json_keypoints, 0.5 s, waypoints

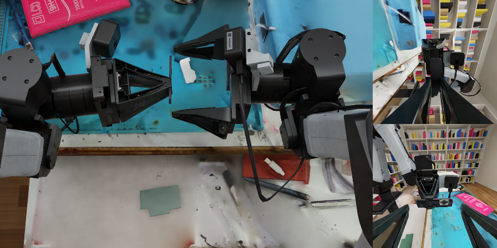R 317 -13 169, 3 100 -1, 100 -3 -2, 97. L 308 18 171, 11 -99 1, 1 1 100, 20. Camera -3 13 858, 35 -4 -94, -2 -100 3
{"right": {"points": [313.0, -132.5, 169.7, 257.8, -10.9, 169.9, 375.2, -14.3, 167.6]}, "left": {"points": [294.6, 137.1, 169.5, 307.7, 18.0, 190.5, 307.4, 17.6, 150.8]}}

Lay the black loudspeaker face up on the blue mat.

{"right": {"points": [316.1, -117.7, 176.3, 256.9, 2.1, 177.5, 374.8, 2.4, 174.6]}, "left": {"points": [294.8, 137.2, 170.6, 308.4, 18.0, 186.2, 308.2, 17.8, 156.7]}}
